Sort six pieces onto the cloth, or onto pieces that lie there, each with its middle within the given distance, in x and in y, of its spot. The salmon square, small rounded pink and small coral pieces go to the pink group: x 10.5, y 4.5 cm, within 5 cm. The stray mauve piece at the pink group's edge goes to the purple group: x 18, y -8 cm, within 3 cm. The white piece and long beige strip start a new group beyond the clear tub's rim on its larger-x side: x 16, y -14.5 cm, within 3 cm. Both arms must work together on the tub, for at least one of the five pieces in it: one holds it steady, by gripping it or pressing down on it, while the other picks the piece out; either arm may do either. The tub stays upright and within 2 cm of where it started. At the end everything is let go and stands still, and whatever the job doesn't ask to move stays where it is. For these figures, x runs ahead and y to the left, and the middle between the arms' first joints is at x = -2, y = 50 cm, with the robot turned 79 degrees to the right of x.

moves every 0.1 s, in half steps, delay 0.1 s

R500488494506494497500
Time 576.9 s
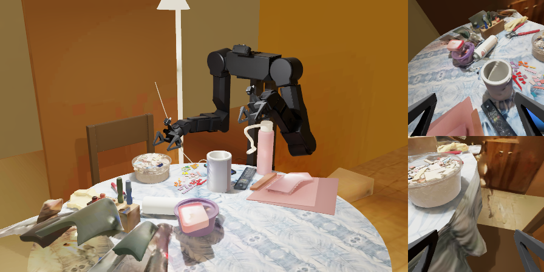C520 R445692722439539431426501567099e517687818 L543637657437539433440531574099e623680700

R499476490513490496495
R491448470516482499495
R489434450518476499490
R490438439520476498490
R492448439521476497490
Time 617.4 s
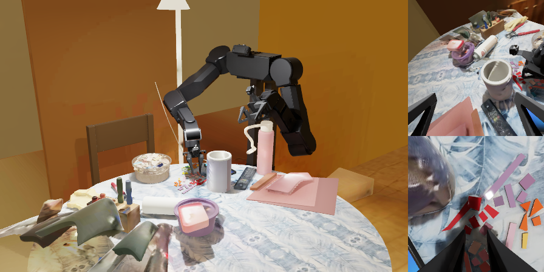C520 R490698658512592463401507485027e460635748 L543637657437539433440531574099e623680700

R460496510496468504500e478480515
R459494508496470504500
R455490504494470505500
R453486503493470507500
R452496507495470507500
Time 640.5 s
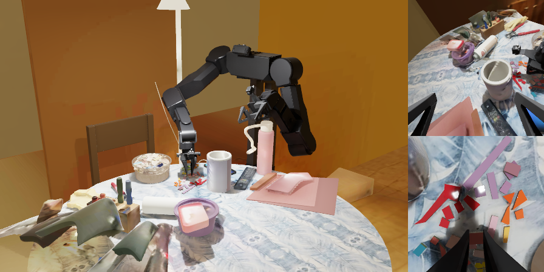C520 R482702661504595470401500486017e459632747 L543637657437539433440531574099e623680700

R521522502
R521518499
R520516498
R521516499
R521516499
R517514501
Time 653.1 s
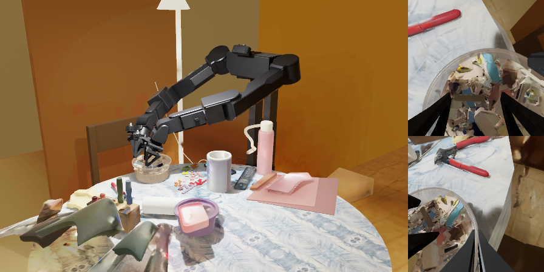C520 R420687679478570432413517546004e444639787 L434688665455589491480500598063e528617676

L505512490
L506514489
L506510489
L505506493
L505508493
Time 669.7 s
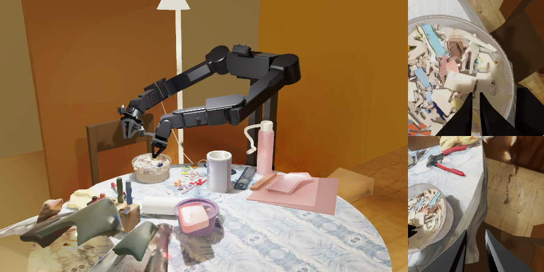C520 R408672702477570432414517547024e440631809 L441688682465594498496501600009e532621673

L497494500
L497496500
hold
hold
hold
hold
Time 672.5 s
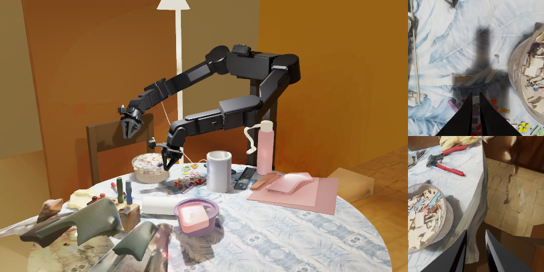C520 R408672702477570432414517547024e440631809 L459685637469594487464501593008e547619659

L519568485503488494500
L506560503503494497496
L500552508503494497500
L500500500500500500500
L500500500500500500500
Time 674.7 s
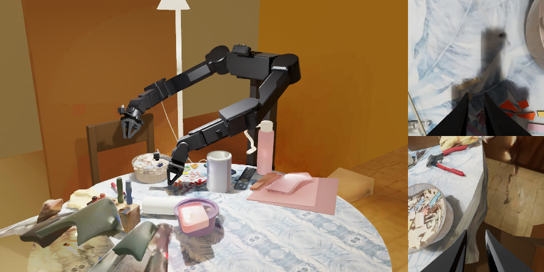C520 R408672702477570432414517547024e440631809 L461700637465593488504514599019e546622661

L515512484486526497500
L513514488490518495500
L509512486492510497500
L503508492496506498500
L503506494
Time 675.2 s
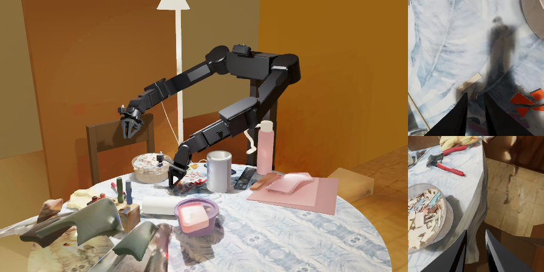C520 R408672702477570432414517547024e440631809 L464703635464592488521521595021e546621661

L499502496
L496502504
L494500508e500506503
L497500508
L493500510
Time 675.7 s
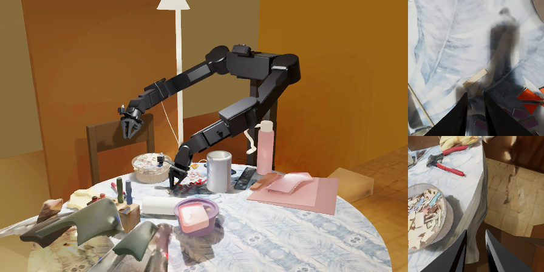C520 R408672702477570432414517547024e440631809 L464703633464592486521523595021e545621661

L500506508
L500506508
L501504504
L501504504
hold
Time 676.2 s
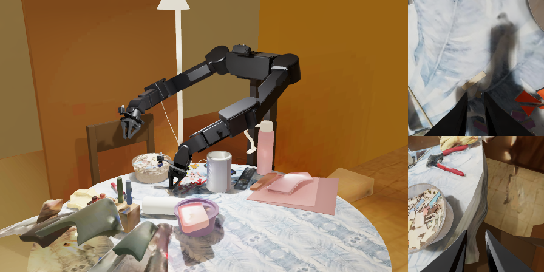C520 R408672702477570432414517547024e440631809 L464703633464592486522522595021e545621661

hold
hold
hold
hold
L499502501497506500500
L499504501496512501500
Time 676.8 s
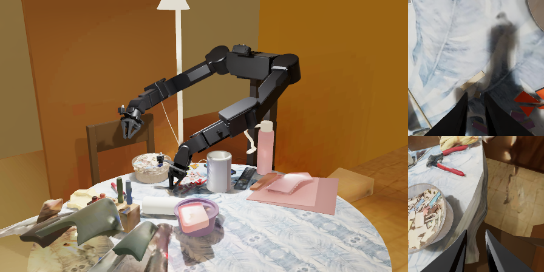C520 R408672702477570432414517547024e440631809 L464703634464592487522522595021e545621661

L499506499496508501500
L499508496
L500510494
L503514494
L506516495
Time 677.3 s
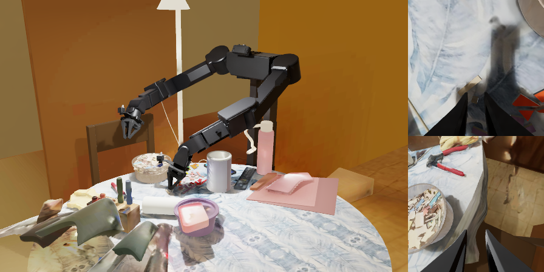C520 R408672702477570432414517547024e440631809 L463704635462592488526523594021e544622662

L506514495
L505510493
L503504494
L502504493
L503504494
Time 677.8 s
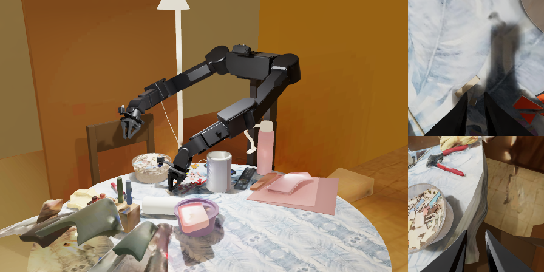C520 R408672702477570432414517547024e440631809 L463706635462592488526523594021e544622663

L503504494497500497495
L503504494499500499495
L503504494499500499494
L505502493
L505502493
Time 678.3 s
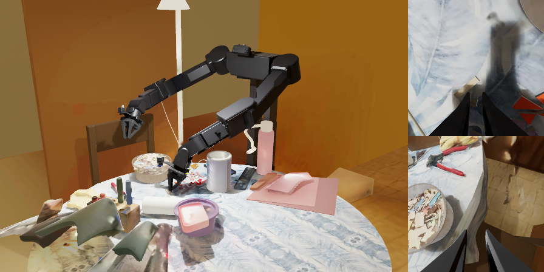C520 R408672702477570432414517547024e440631809 L463706635463592488527523593015e543622663

L505502493
L505502493
L505502493
L505502493499498499495
L503502494499498499495
L503502497500498500495
L500500503500500500495
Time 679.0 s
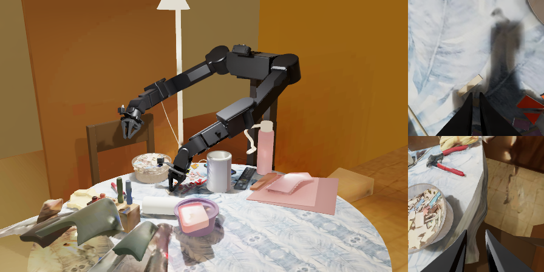C520 R408672702477570432414517547024e440631809 L463706634463592487526524593008e543622663

L501500504500502500495
L501500504500502500495
L498500507501502501505
L497500506
hold
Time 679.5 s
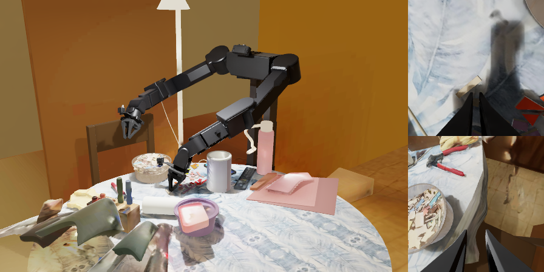C520 R408672702477570432414517547024e440631809 L463706634463592487527524593008e543622663

hold
hold
L499494501
L500486500
L500478500
L502470490
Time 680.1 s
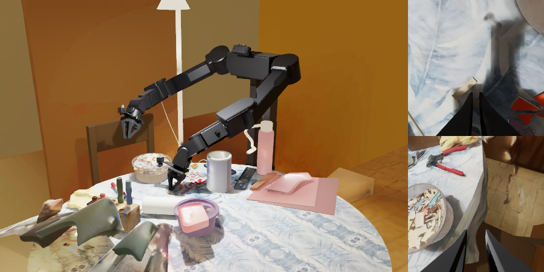C520 R408672702477570432414517547024e440631809 L463706636463592487528524593008e543622663

L499466487501490501500
L492464488501482504500
L485468490501480507500
L488480492504482507500
L492496491504486504500
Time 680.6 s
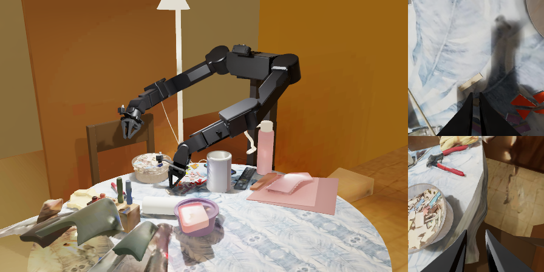C520 R408672702477570432414517547024e440631809 L463703635465592483518524596008e546622661

L495504491503488503500
L499508493503490500500
L497510500
L490506504
L492506500
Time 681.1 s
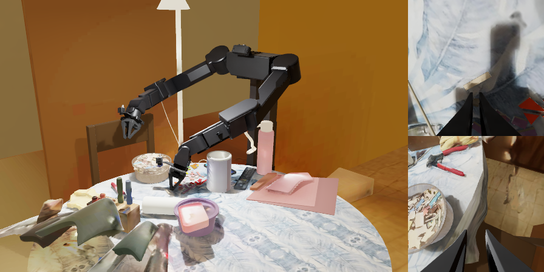C520 R408672702477570432414517547024e440631809 L464704633465592482511523597008e546623661

L497508497
L499506496
L497506497
L494500500
L494498500
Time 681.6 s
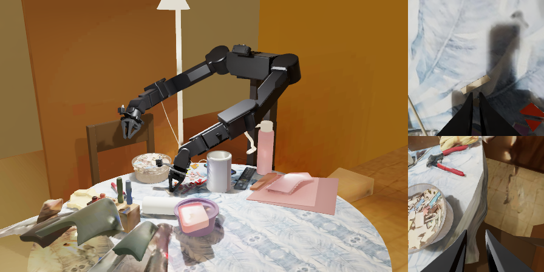C520 R408672702477570432414517547024e440631809 L463706633465592483510522597008e544624663

L496498501
L496498501
L496498501
L496498501
L494498500499500501514
L497498500499500501511
L499498501500500500507
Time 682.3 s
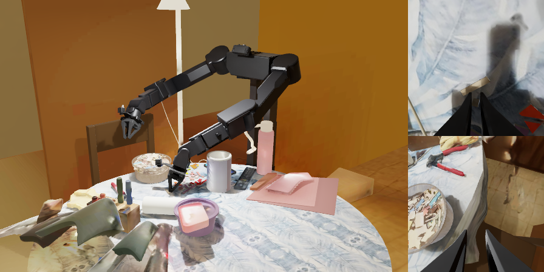C520 R408672702477570432414517547024e440631809 L463706632464592482510523597014e544624663

hold
hold
hold
hold
L500494500
L500488500
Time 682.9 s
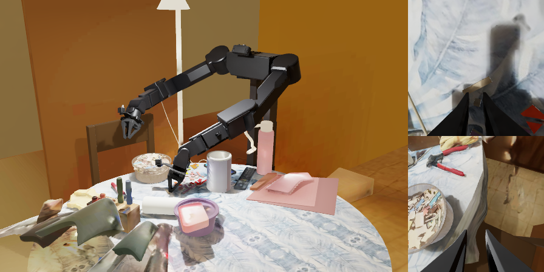C520 R408672702477570432414517547024e440631809 L463706632465592482510523597018e544624663

L500468500
L500448500
L509420497
L512394492500498506500
L514376503500500508500
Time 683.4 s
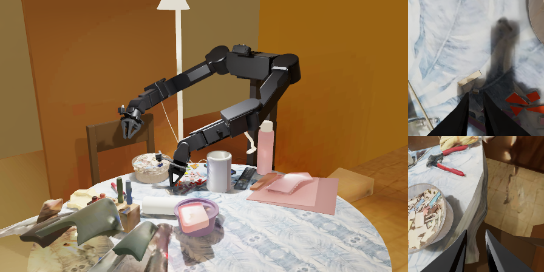C520 R408672702477570432414517547024e440631809 L465699635468593482511522597018e549622659

L516372518500502508500
L517382525501506507500
L515392519500504506500e551476472
L510418510e536488483
L504440504500500508500
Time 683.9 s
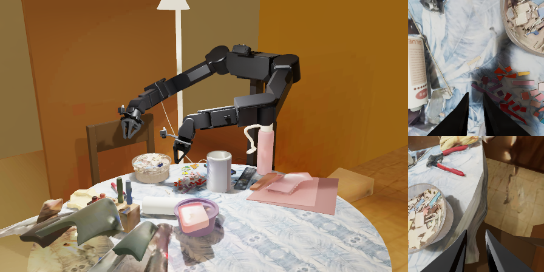C520 R408672702477570432414517547024e440631809 L469674640467593483511521597018e562614650

L507470493
L508482488
L505484485
L503484486
L503486486
L502486485
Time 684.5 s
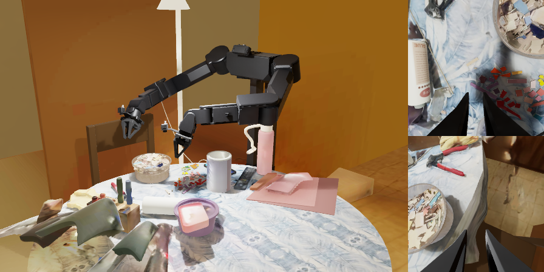C520 R408672702477570432414517547024e440631809 L470671641465592484512522597018e564613649

L502488487
L499490493
L500496497
hold
hold
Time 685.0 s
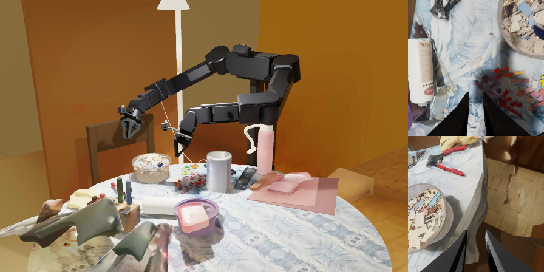C520 R408672702477570432414517547024e440631809 L470669639464592483510522597018e565613648

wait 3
L499514499501498499500
L499526496
L496554493502494496495
L496580487502488490495
L499574496502492490500
L494568505503494492500
L493564495502492493500
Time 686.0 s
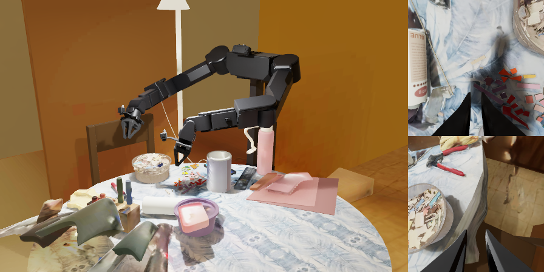C520 R408672702477570432414517547024e440631809 L470679636468593482505521598013e562617650

L492570494502492493495
L499576499502494490495
L501566499500494492500
L499554496500494494500e477528522
L497546500500496494500
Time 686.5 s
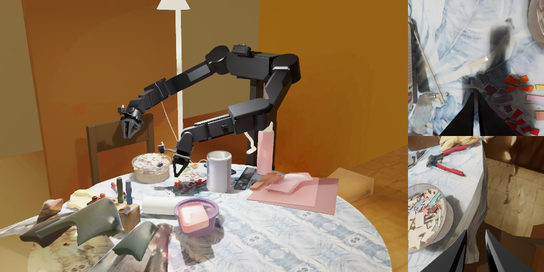C520 R408672702477570432414517547024e440631809 L469691634472594481500520598005e556621654

L497544506504494496500
L497528506
L498524507
L498526507
L498528510
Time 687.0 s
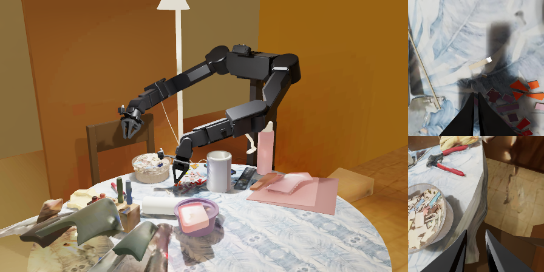C520 R408672702477570432414517547024e440631809 L469696633473594481498519598005e554624656

L500528511
L498526510
L500522508
L500524508
L498524510
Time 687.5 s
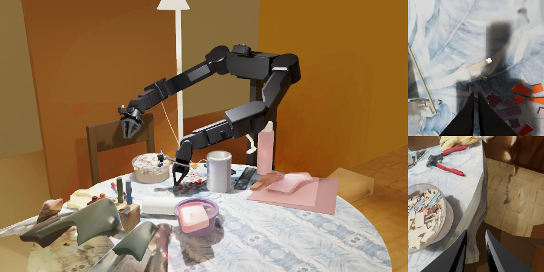C520 R408672702477570432414517547024e440631809 L469699633473594481497519598005e553625657

L500522511
L500518511
L501514510
L498514510
L498514510
L498514510
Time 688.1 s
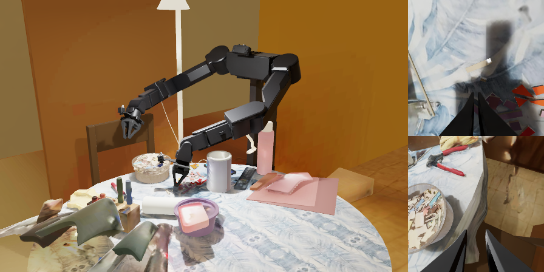C520 R408672702477570432414517547024e440631809 L469700633474595481497519598005e552625658

L500512508
L501506504
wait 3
L499504501
L497508503
L497512503
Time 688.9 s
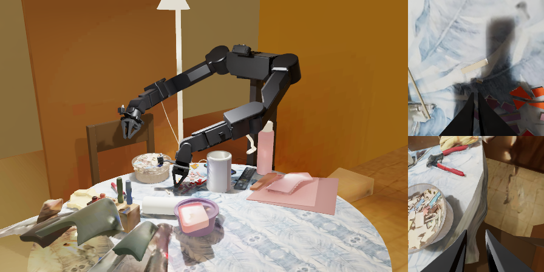C520 R408672702477570432414517547024e440631809 L468702634474595481498519598005e551626659

L500514503
L501514501
L500512500
L500512500
L499510501
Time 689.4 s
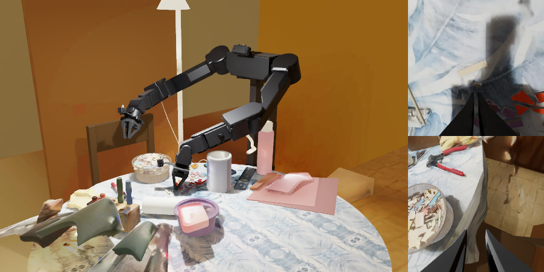C520 R408672702477570432414517547024e440631809 L468705634474595481498519598005e550627660

L496506501
L493502501
L486500502
L483498499
L486496497
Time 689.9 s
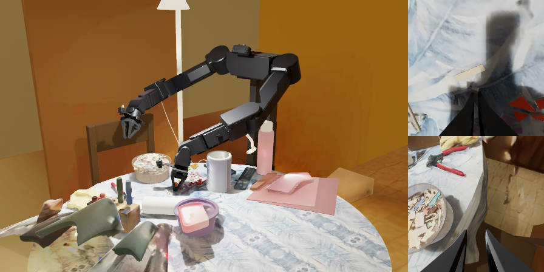C520 R408672702477570432414517547024e440631809 L467706635475595482498518598005e547627662

L487496498
L485496498
L485496498
L486496499
L486496499
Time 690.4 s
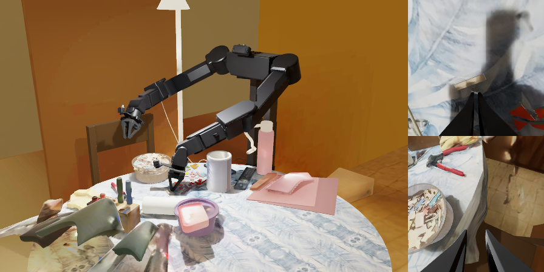C520 R408672702477570432414517547024e440631809 L464706635475595482498519598005e543626665

L489496500
L493496501
L497496500
L497496500
L497496500
L497496500
L497496500
L497496500
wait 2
L499494501
L499488501
L501468504
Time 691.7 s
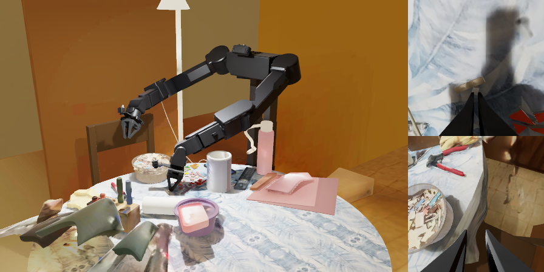C520 R408672702477570432414517547024e440631809 L463706635475595481498519598005e542625665

L503450503
L510422499500500503514
L513402499500498503514
L514386515503504506519
L515378525503504506512
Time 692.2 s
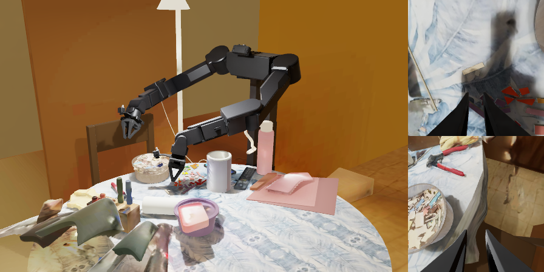C520 R408672702477570432414517547024e440631809 L466693636478596480497520598020e550622659

L517386525501504507507
L516396520501504507500e548476469
L512426516
L508448509
L507472499
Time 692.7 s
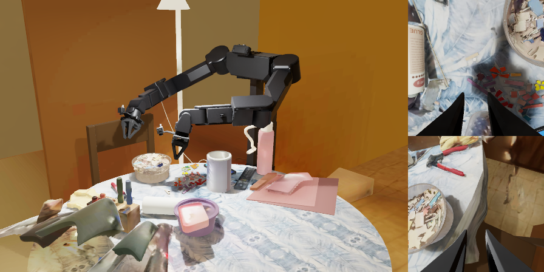C520 R408672702477570432414517547024e440631809 L469672642476595481499519598029e559617651

L507484493
L507490490
L506490492
L506490492
L506490492
L505492493
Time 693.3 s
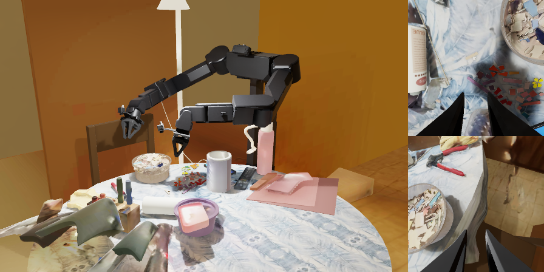C520 R408672702477570432414517547024e440631809 L470670642475595481499520598029e560616651

L502496496
hold
hold
hold
hold
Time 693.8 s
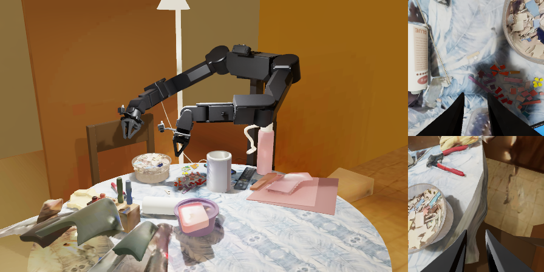C520 R408672702477570432414517547024e440631809 L470669641475595481498519598029e561616650

hold
hold
hold
hold
hold
